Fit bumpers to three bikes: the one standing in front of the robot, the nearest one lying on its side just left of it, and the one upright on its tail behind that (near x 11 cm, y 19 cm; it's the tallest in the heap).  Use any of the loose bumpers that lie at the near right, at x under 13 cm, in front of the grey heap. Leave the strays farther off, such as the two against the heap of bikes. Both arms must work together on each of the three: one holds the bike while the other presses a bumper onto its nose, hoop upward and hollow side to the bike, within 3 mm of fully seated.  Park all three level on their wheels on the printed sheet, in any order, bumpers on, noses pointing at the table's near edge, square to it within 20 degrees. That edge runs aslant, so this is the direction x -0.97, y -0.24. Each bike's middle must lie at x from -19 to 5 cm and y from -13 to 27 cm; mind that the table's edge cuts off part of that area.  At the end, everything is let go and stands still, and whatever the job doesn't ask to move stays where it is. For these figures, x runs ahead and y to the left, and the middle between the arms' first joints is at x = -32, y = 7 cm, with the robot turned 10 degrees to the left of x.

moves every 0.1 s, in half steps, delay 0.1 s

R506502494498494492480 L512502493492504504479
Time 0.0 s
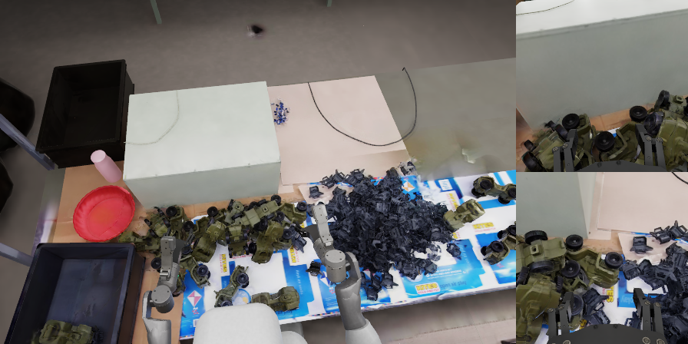C561 R539783360481561577597499525073e578769239 L426784352503528596600502496073e425772208

R513504487497488486480 L525502483484508507479
R525508473494476468487 L556498467467518518486
R536514460491466453500 L579500452451526525500
R547520452487458445500e646386534 L595492447448534527500
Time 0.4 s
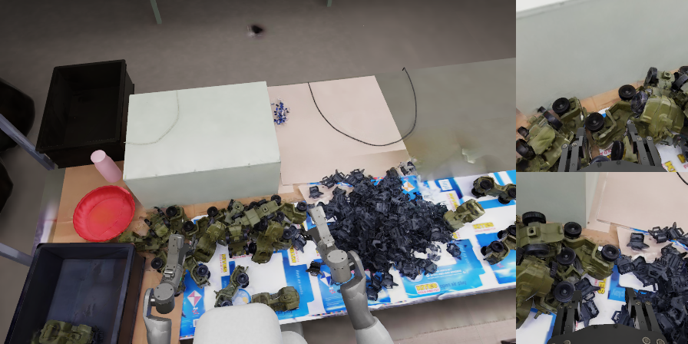C561 R543784357482566573592485537053e589763240 L433787346508548588599509486052e420771211

R549524449485454441500e642356542 L593496443456538528500
R534512472492472464500 L562488473475522517500
R530514472492468468500 L556500467471520522500e341404652
R536526458486454457500 L579506450460528528500e375394693
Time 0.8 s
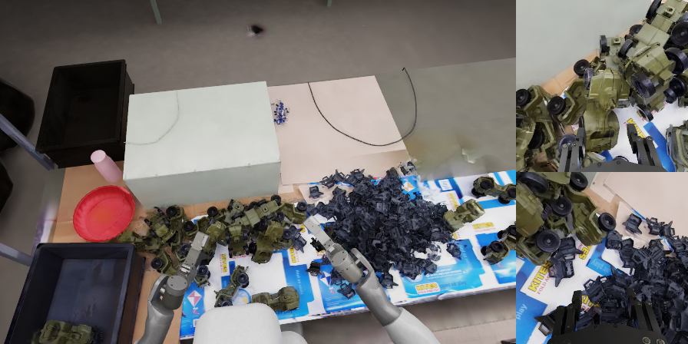C561 R550788348487577563571463560053e611741247 L449787337517568571592514464052e402767227

R555536451483446449500 L600524421454542538500e400380717
R553540449483444451500 L610536400449552547500e440382727
R555544451480444455500 L610548386449560551500e471372733
R553548449478444459500 L609554380451564553500e501360734
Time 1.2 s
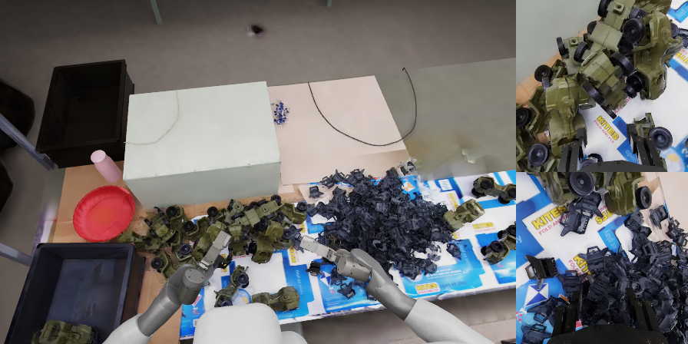C561 R559796338492587549528455585053e620718253 L468787330525579556584511447052e393758250

R551552451478442463500 L602556385457566552500e536374712
R551558451478440465500 L593552403468564544500e571402674
R549560453478444469500 L590544431480554529500e588442621
R545558454477446473500 L591538445485544515500
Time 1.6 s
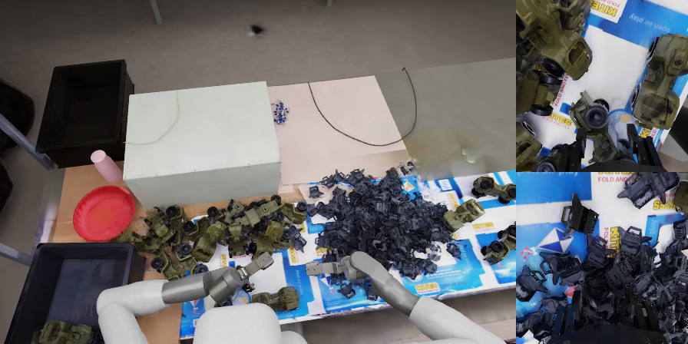C561 R569806328499595532478468592053e621712254 L489797310520595524554510416052e400742282

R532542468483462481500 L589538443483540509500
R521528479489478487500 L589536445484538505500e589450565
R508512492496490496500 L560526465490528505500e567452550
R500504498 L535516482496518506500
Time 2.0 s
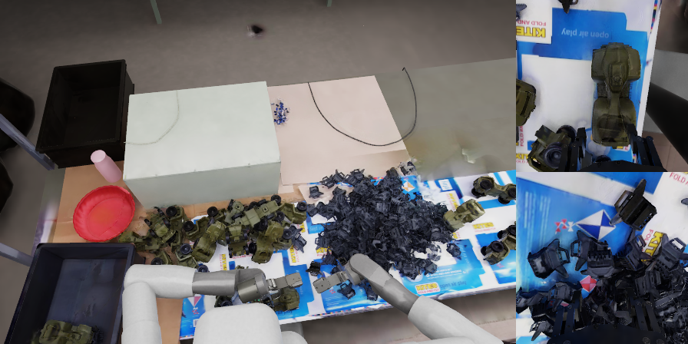C561 R575814322504597523452482586053e621714255 L507804298520598507528502404052e416736295

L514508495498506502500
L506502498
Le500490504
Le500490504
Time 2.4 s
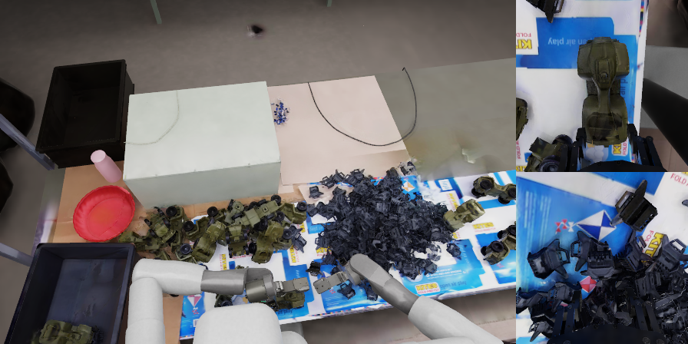C561 R575814322504597523452482586053e621714255 L510805296519598505523500403052e421733298

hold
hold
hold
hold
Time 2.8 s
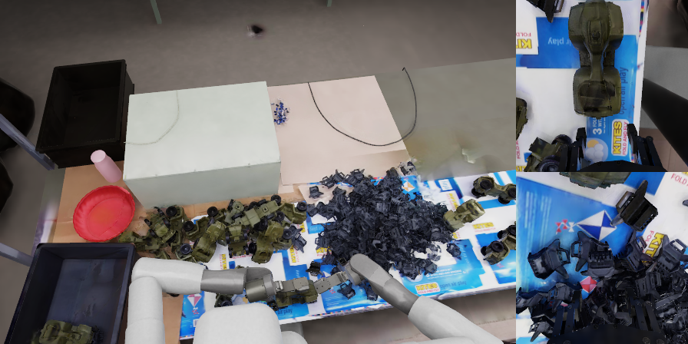C561 R575814322504597523452482586053e621714255 L510805296519598505523500403052e421732298

hold
R498520498500498496500 L506504502502502496500
R496538498502496494500 L514508505502502492500
R494550496 L532520506501504482500e490516491
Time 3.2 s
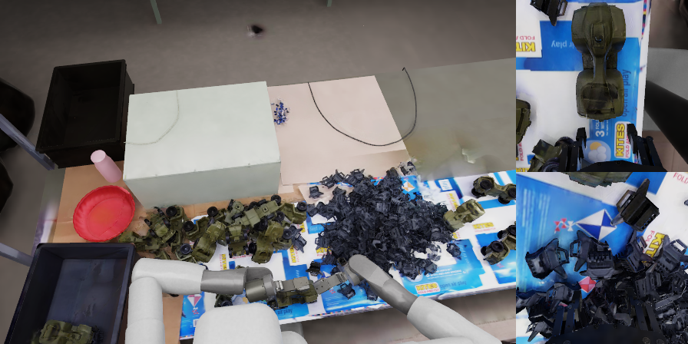C561 R575816323505597524450482585053e620716255 L511806297520598506522502403052e421733298

R498550502502500498500 L547526513501506474500e488506493
R502546506 L547534515503506474500
R502542506 L549538517504506472500
R502528506 L542542508501506480500e506496504
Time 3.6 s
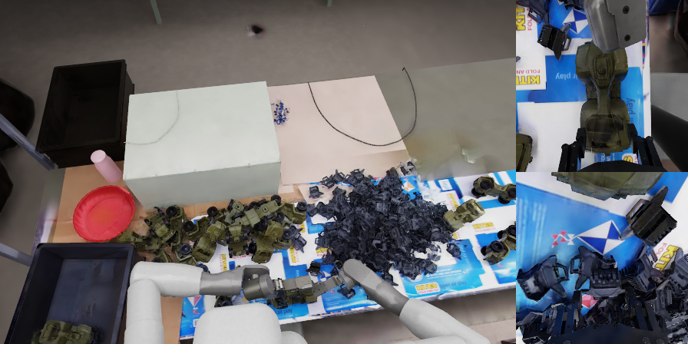C561 R574826323507597525450482585053e619723256 L522810301539592508518501402052e420735296

R500518504 L532544510501504488500e516498505
R500508504500498500460 L528542510502502494500
R500504502500498500460 L522546505
R500500502500500500460 L520544497
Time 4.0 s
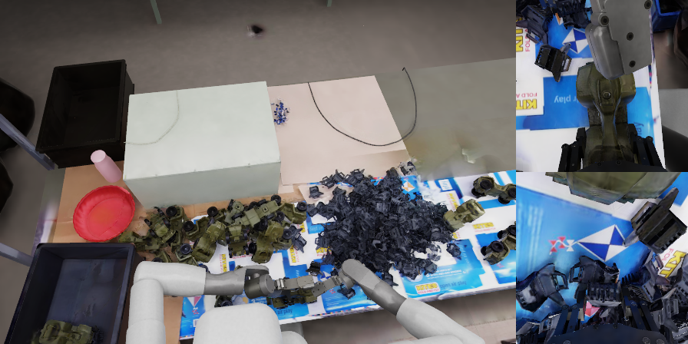C561 R575829324506597524450482584043e618726256 L528819303547588509516501401052e422736296

R500500502500500500460 L520540499
R500500502500500500460 L514528499
L508520498
L504510498498500500460
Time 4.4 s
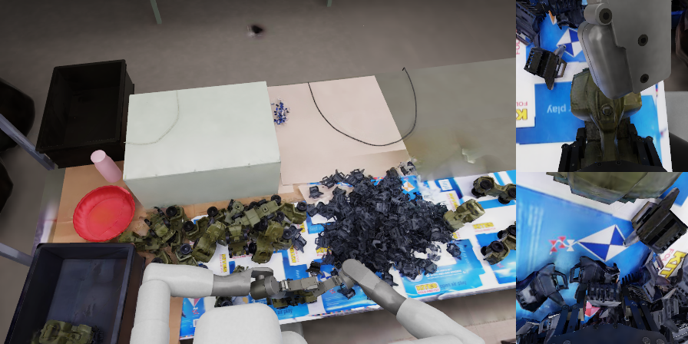C561 R575829324506597524449482584043e618726256 L532825303547588508516501401052e427739296

L502504496498500500460
L500500498500500500460e498510494
L500500498500500500475
L500500496500500500475
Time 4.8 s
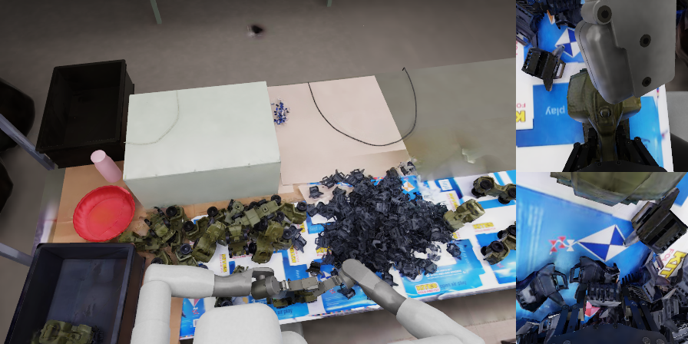C561 R575829324506597524449482584043e618726256 L532826303547588508516501401025e427740296

L500500496500500500475
hold
hold
hold
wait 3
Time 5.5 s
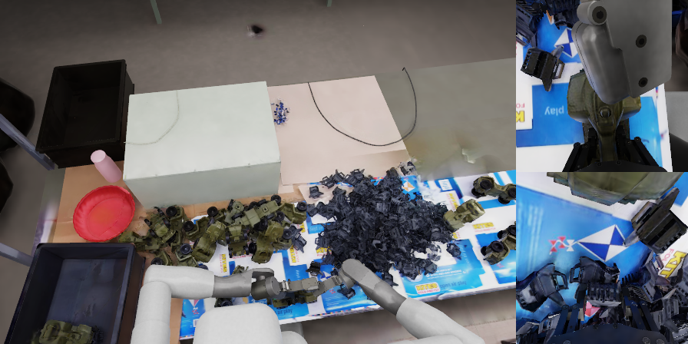C561 R575829324506597524449482584043e618725256 L532826303547588508516501401026e427740295

hold
R500484502 L488484501
R500468502 L478466503500504500490
R494440498504492502490 L453446509500508500490
R486424493506484504490 L433436512500510498490
